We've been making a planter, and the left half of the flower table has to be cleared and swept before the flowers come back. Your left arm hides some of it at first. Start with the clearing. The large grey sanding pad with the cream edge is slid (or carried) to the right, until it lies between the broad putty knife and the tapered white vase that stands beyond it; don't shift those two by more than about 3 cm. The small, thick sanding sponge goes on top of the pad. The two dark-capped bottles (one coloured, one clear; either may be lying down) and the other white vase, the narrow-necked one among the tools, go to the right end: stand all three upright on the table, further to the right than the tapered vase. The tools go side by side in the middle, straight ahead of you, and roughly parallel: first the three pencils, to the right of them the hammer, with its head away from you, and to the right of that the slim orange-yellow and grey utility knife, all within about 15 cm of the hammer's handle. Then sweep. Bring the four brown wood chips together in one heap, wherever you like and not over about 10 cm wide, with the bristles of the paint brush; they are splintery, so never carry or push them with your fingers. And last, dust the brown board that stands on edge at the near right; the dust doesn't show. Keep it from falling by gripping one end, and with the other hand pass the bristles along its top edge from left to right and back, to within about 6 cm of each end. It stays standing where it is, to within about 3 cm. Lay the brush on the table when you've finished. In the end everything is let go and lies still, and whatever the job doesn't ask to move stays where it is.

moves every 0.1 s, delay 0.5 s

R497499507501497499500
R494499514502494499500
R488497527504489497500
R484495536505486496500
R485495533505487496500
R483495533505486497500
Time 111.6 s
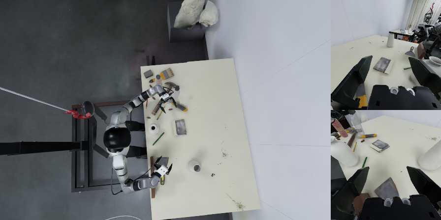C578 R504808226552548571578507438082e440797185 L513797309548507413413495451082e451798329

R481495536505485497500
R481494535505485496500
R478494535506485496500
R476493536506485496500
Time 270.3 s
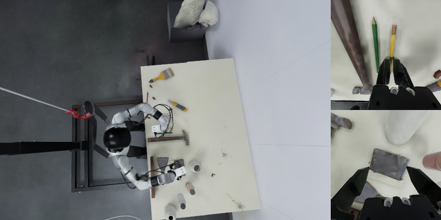C578 R526825208545588519539499408082e466779194 L499838281499600499496501600007e472777310

L499502501501500500514
L499502501
L500502501
L500502502
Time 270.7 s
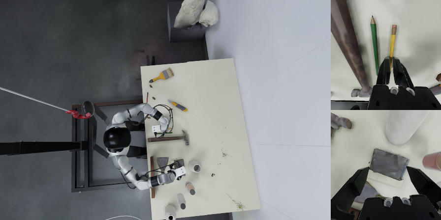C578 R526825208545588519539499408082e466779194 L499840281499600499496501600008e472779310

L500502502
L499502501
L499502501
L499502501
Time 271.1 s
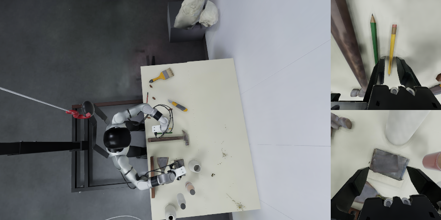C578 R526825208545588519539499408082e466779194 L499840281500600499495501600023e472778310

L499502501
L499502501
L499502501
L499502501
L499502502
L500502502
L500502502
L499502502
L499502501
L499502501
R500493500 L500492501
R499486500 L499483501
R492475497502500497500 L503470503501503497500
R484469495504500494500 L507463504501505494500
R484472498504499493500 L516475512502508488537
R486478503504498495500 L522491518502511484537
R493487505502498497500 L528503526503512482524
R497494502 L529507529504513483506
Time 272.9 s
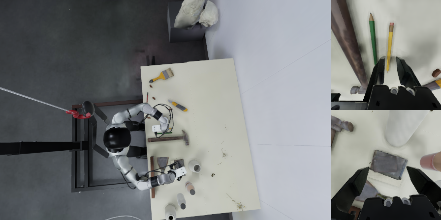C578 R526821208545587518539499408082e465778193 L500836282501600501495499600023e472777311

R499499502 L522507523503510488500
L522505525503510489500
L524504529503510488500
Re497495498 L519503527503508490500
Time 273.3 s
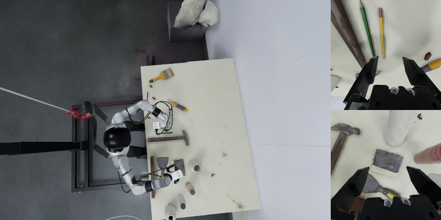C578 R520812206551583521539499408082e459775188 L508829289518598502505497600058e470772315

Re497495498 L518501528503509491500
L520499531503511491500
R500502500 L516500528503509492500
L515497531504510493500
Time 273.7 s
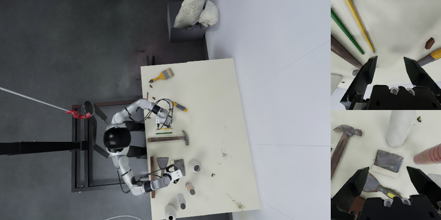C578 R520812206552583522540499408082e459775188 L515832297533595500517494598059e469773318

L514495533503512493500
L511495530504510494500
L509493528504510495500
L507491525503510496500
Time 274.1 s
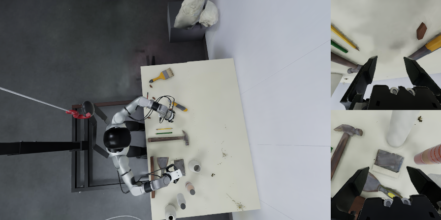C578 R520812207551583522540500408082e458774187 L521832306542591498527490596059e466772321

L507491526504510496500
L505492522504508497500
L504494518503506497500
L503494516503505498500
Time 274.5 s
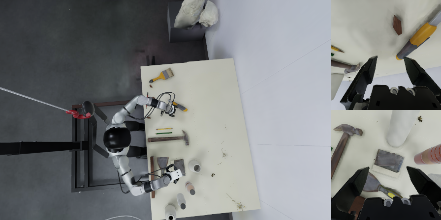C578 R520812207551583522540499408082e458774187 L524831314547588494537487592059e465772324

L502495514503505498500
L501496513503504499500e500491499
L501495513503504499500e500490498
L500496512502503499500
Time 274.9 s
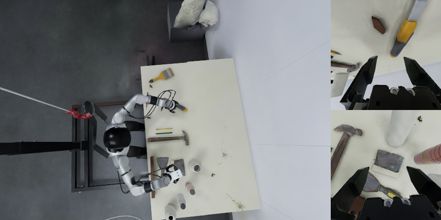C578 R520812207551583522540500408082e458774187 L526828321549586490546485588059e463771325

L498500512502503500500
L500498509
Re498495499 L500498508
Re498495499 L500498507
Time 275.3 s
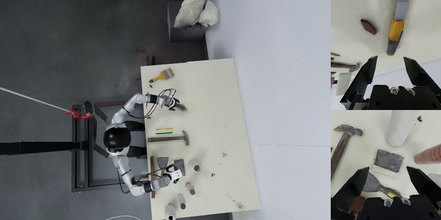C578 R520812207551583522540500408082e458774187 L527826324551585488551482584059e463769326

L500499505
R499503501 L500499504
L500499504
L500500504
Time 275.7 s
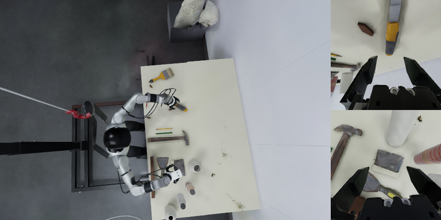C578 R520812206552583522540499408082e458773187 L527826326550585487553482583059e463768326

L500500504
L500499504
L500500504
L500500504
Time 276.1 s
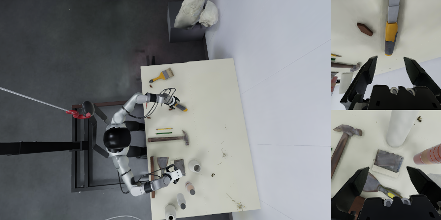C578 R520812206551583522540499408082e458772187 L527826326551585487553482583059e463768326

L500499504
L500500504
L500500504
L502507505
L505515507
L507524508
L509526509
L508522508
L508516508502499498500
L505511508
L504508508
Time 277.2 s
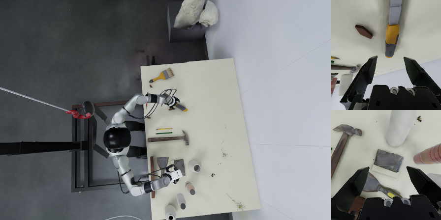C578 R520812206551583522540499408082e458772187 L528830326550586486554482583059e464771324

L501504507503499500460
L499504507503499501460
L497504506503499502460
L498502507503499501471
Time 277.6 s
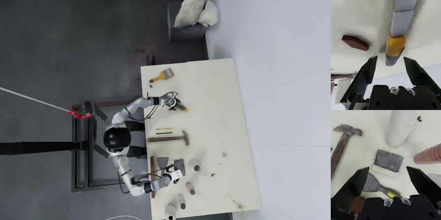C578 R520812206551583522540499408082e458772187 L530838326550585486554482582059e467779320

L497502507503500501471
L497502506503500501471
L497499506
L497495507
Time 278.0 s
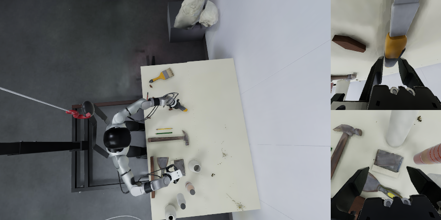C578 R520812206551583522540499408082e458772187 L531839326551585486553482583030e468781318

L498488506
L500481506
L499477506e500477502
L498478506e500477501
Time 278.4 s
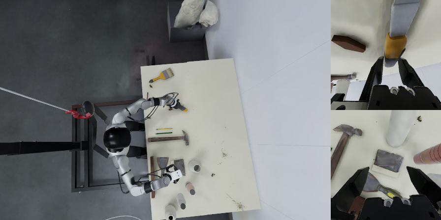C578 R520812206551583522540499408082e458772187 L531839326552584486553481583030e468780319

L497488506
L497498507
L498499507
L500498505
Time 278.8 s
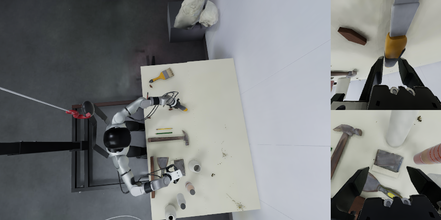C578 R520812206551583522540499408082e458772187 L531834326551585486554481582030e467777320

L500498505
L501497505
L501497505
L501497505
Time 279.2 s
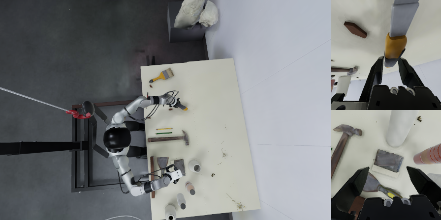C578 R520812206551583522540499408082e458772187 L531830327550585487554481582030e467772320

L501497505
L501497505
L501498504
L501498503
L501498502
L501498502
